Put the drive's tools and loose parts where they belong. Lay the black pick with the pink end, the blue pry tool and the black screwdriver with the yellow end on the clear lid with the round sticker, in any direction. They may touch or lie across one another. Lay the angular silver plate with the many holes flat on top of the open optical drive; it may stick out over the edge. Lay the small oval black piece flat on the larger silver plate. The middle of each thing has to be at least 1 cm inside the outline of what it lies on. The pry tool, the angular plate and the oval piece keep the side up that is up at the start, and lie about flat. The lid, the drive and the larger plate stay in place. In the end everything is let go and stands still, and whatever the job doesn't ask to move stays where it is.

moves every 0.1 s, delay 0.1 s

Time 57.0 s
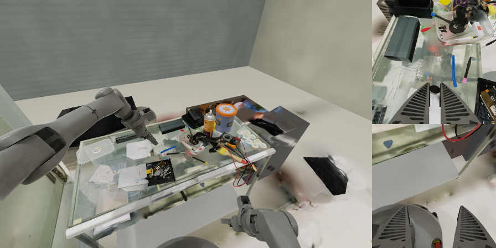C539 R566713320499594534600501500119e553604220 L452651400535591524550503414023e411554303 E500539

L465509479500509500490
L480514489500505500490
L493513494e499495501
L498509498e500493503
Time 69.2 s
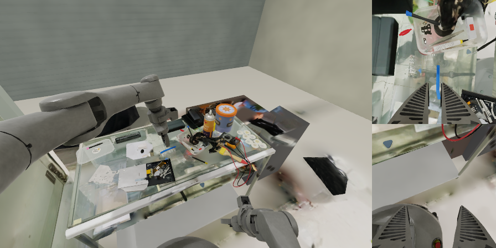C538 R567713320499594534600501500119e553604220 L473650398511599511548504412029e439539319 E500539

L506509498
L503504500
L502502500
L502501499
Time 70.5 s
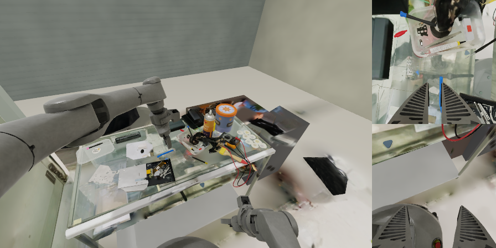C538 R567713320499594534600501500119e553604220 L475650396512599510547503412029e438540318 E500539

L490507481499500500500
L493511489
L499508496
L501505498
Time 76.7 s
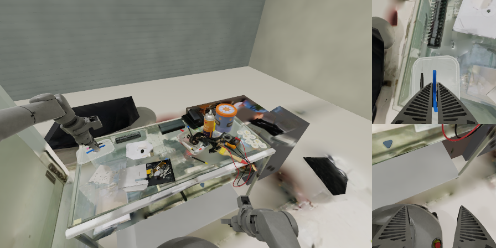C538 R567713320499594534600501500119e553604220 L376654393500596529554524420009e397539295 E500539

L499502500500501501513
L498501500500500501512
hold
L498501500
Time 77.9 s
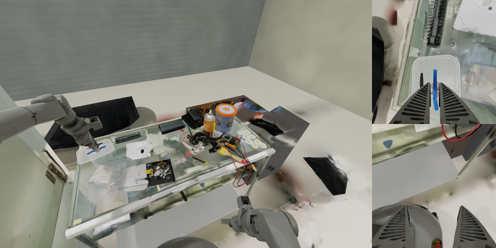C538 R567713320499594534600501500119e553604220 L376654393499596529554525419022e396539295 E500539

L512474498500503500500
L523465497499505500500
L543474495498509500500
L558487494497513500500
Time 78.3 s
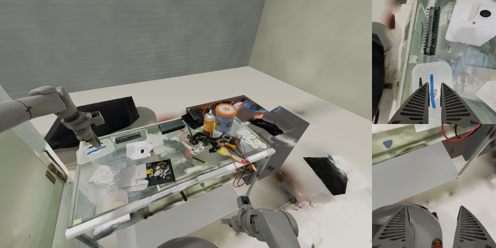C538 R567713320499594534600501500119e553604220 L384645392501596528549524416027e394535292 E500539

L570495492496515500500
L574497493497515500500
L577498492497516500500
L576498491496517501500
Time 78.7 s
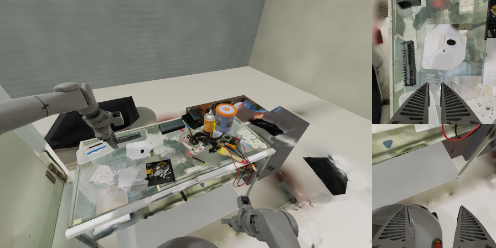C538 R567713320499594534600501500119e553604220 L411644389505597522530520407027e395534294 E500539

L577498492497516501500
L578497494497516501500
L578498492496517501500
L579497493497517501500
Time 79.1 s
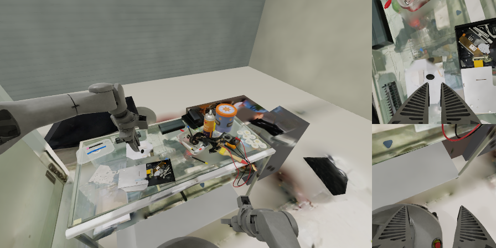C538 R567713320499594534600501500119e553604220 L441644386507599515508515401027e403535302 E500539

L578497493497516501500
L578497492497516502500e546490529
L577497493497516502500e552486528
L579492496498516501500
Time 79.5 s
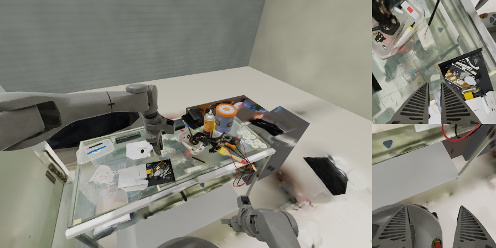C538 R567713320499594534600501500119e553604220 L472645382507599509485509402027e420535313 E500539

L581494494498517502500
L579498490497517502500
L576498491498517502500e572489508
L571498492498516502500e575488501
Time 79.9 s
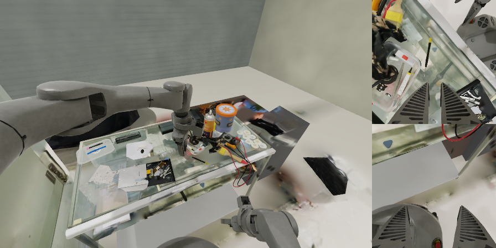C538 R567713320499594534600501500119e553604220 L502645379505600504464505407027e443533320 E500539

L556501497499512501500
L540509495499508501500
L520520494499504501500
L509524496
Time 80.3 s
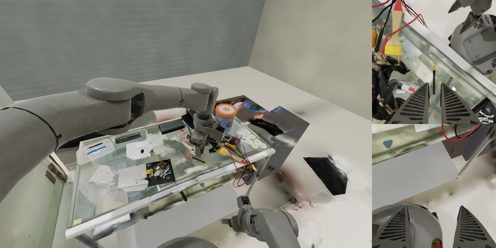C538 R567713320499594534600501500119e554604220 L522647378503600502451503413027e465532319 E500539

L502518498e514503496
L501511499e511498497
L503500502
L502499500
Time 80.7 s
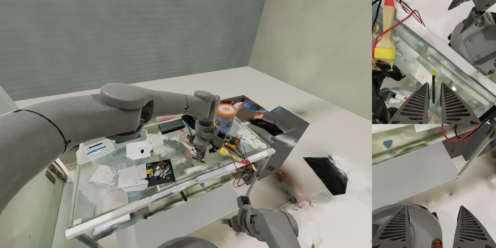C538 R567713320499594534600501500119e554604220 L523654377502600502450503414027e471534317 E500539

hold
hold
hold
hold
hold
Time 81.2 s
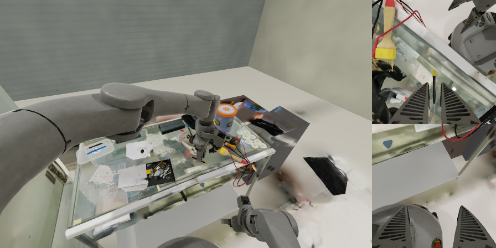C538 R567713320499594534600501500119e554604220 L523654377503600502450503414027e471534317 E500539

hold
L502501500
L504501500
L504504500
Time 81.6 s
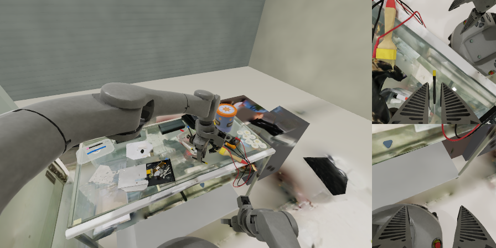C538 R567713320499594534600501500119e554604220 L523653377503600502450503414027e472534317 E500539

L503506499
L501508499
L500509499
L500507500e509500497
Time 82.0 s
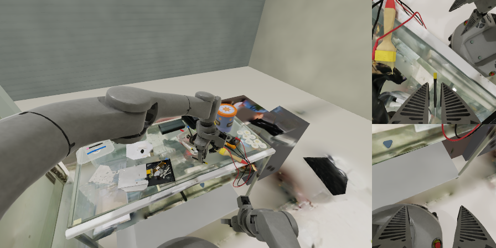C538 R567713320499594534600501500119e554604220 L524656377503600501450503413027e474535316 E500539

L499505501e509498497
L502500503
L501500502
L501501500500500500472
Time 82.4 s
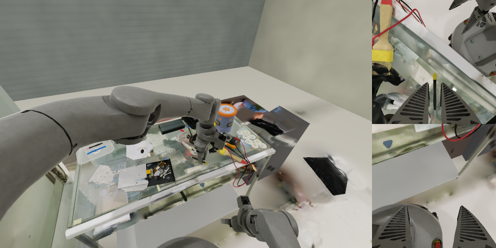C538 R567713320499594534600501500119e554604220 L524657377503600502450503414027e476535315 E500539

L500501500500499500472
L500501500499499500491
hold
L501501498
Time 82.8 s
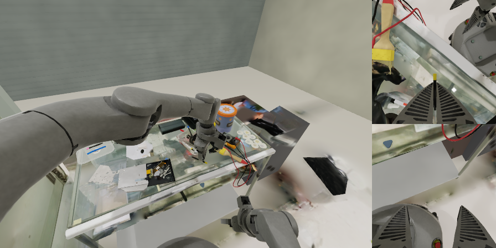C538 R567713320499594534600501500119e554604220 L524657378503600501450503413003e477535315 E500539

hold
L498499499
L497497498
L497491497
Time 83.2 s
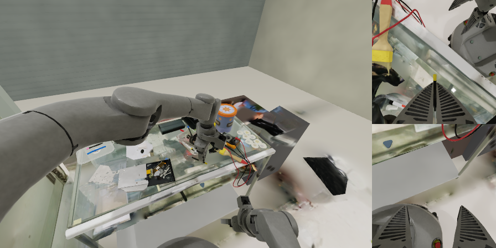C538 R567713320499594534600501500119e554604220 L524657376503600501450502413003e476535315 E500539

L497485497
L497485500
L498487502
L499492502e499488501
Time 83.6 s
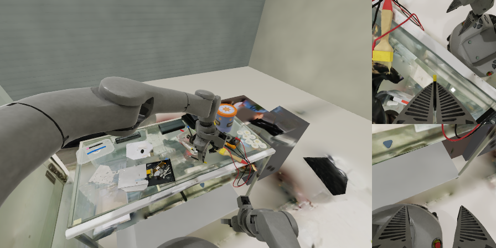C538 R567713320499594534600501500119e554604220 L523653375503600501450502413003e472531317 E500539

L499496501e501491500
L501497504501501500495
L502499502501501499494
L501500501501501499494
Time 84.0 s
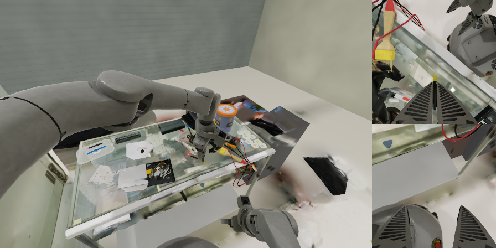C538 R567713320499594534600501500119e554604220 L523652375503600501450502413006e472529317 E500539

hold
hold
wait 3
L500497500
L500493500
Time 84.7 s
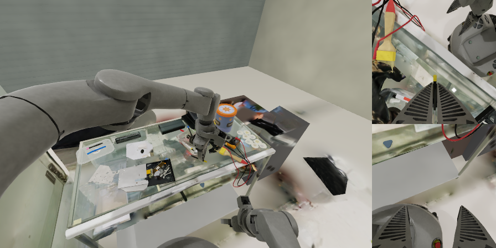C538 R567713320499594534600501500119e554604220 L523651375504600502450503414006e470528318 E500539

L498492501500499500494
L497492500
L483496501500496500494e488489503
L470498503500493500494e477488506
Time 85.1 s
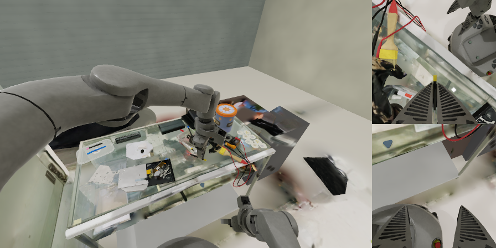C538 R567713320499594534600501500119e554604220 L522649375504600502451503413006e467526318 E500539

L450497510502489500494
L438498510502485499494
L428499510501483500494
L426500510501483500494
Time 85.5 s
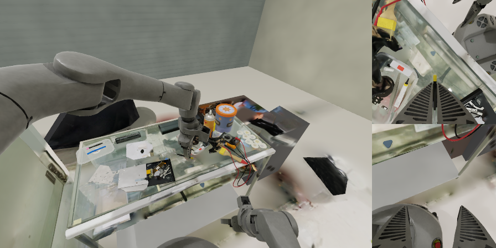C538 R567713320499594534600501500119e553604220 L501649378504600504466505406006e452521320 E500539

L426499509502483500494
L425499509502483500494
L426499509502483500494e448503487
L426500509502483500494e451505485
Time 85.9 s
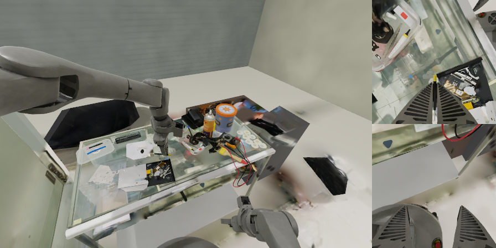C538 R567713320499594534600501500119e553604220 L472648381503600507489507401006e432519318 E500539

L424503506501483500494
L425502508502483500494
L426501509502483501494
L425501508502483501494
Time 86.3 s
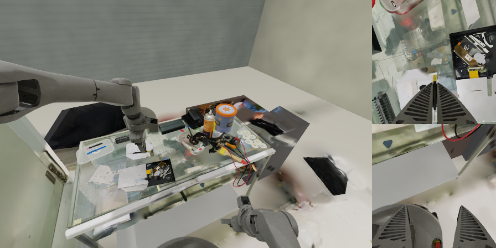C538 R567713320499594534600501500119e553604220 L442648384501599510512510401006e416520312 E500539

L426501508502483500494
L426501508501483500494
L427501508501483501494e485512490
L430501508502483501494e489514493
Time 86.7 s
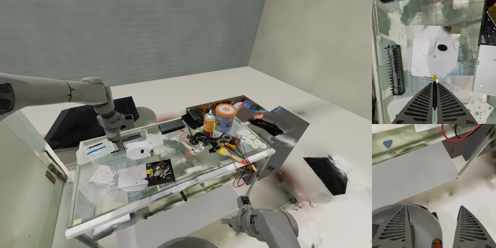C538 R567713320499594534600501500119e553604220 L412647388497599512535513407006e409522308 E500539

L434511501501485501494
L443512502500488501494
L466516502500493500494
L483520502500496500494
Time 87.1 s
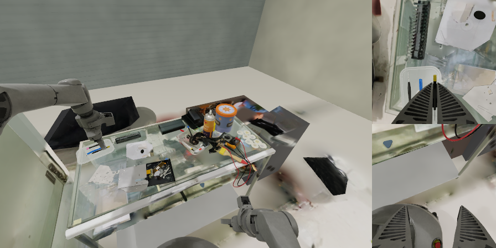C538 R567713320499594534600501500119e553604220 L387650390493599513553515416006e408527307 E500539

L495517500
L500511500
L502505501500501500514
L502503501500501500514
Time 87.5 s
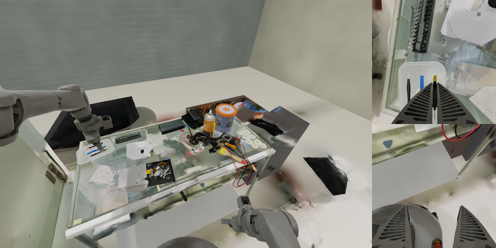C538 R567713320499594534600501500119e553604220 L384655390493599513555515418006e411531309 E500539

L501501501500500500513
hold
hold
hold
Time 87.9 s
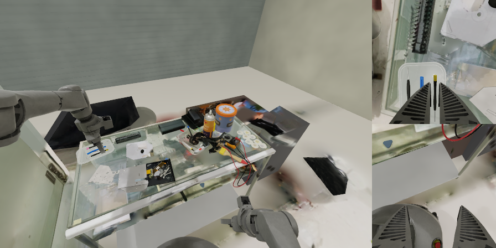C538 R567713320499594534600501500119e553604220 L385655390493599513555515418019e411531309 E500539

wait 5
L500494499500501500540
L500488499500501499540
L501483491500506499540
L503481483499511500540
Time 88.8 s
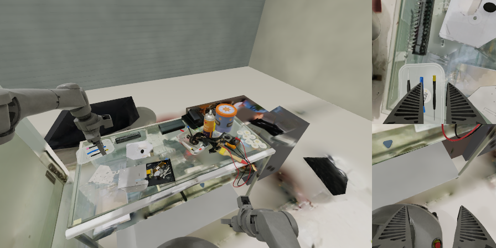C538 R567713320499594534600501500119e553604220 L386653389494599513553514416061e408529307 E500539

L507486469497519499539
L511492460497526498522
L514496453496530498508
L516497450496532499500
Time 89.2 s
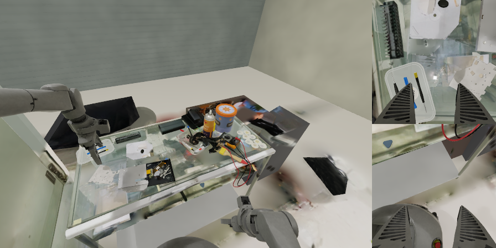C538 R567713320499594534600501500119e553604220 L390649376499600509526509404104e396523296 E500539

L515499455496529499500
L514501460496525499500
L509507475498517500500
L505513486499509500500
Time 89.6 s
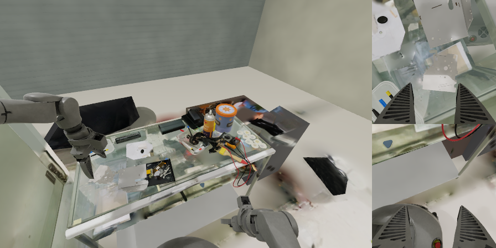C538 R567713320499594534600501500119e553604220 L397650360502600503488503401104e389520286 E500539

L501513494499504500500
L500510496
L499505499
L500502499
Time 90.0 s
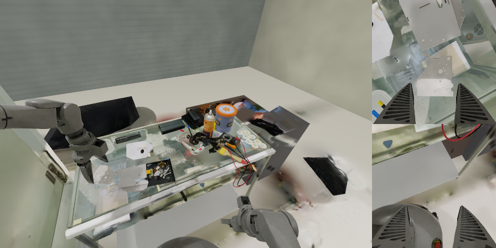C538 R567713320499594534600501500119e553604220 L398654357503600502483503401104e389522286 E500539

hold
hold
L500503499
L501506499500501500500
L501508499
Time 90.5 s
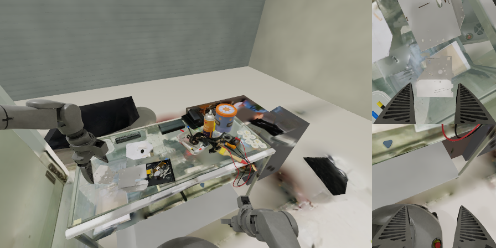C538 R567713320499594534600501500119e553604220 L398655357503600502483503402104e389522286 E500539

L500509499
L499507499
L500505499
L501503499
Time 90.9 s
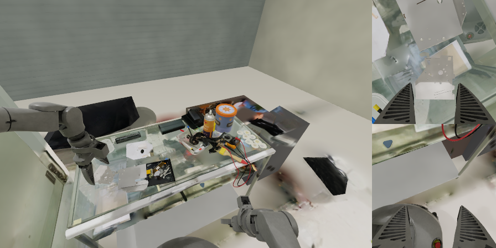C538 R567713320499594534600501500119e553604220 L398657357502600502482503402104e389523287 E500539

L501503499
L500502499500500500490e502496503
L500501499500500500490e502495503
B500500500
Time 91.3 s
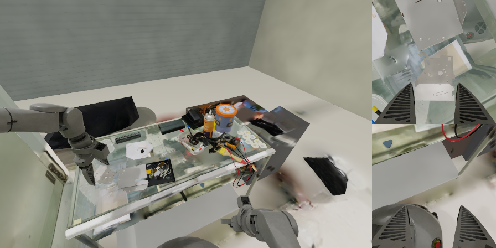C538 R567713320499594534600501500119e553604220 L398658357502600502482503402098e390523288 E500539

L500500500500500500508
L498502495499500500508
L498501496499500500505
L500500498
